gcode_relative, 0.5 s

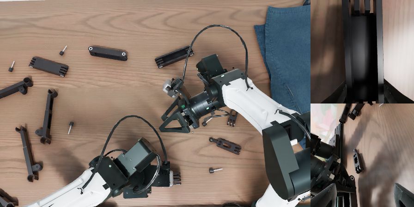R 254 6 127, -28 86 -43, 70 -12 -70, 58. L 113 59 38, 1 -34 -94, -100 -1 -1, 33. Camera 30 19 907, 34 1 -94, -2 -100 -2

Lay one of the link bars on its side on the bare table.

T1 G91 G1 X0.1 Y-0.2 Z-0.2 A0.1 B0.0 C0.0 S57.2
T2 G91 G1 X32.0 Y21.0 Z15.6 A-2.2 B-12.1 C-2.5 S22.0
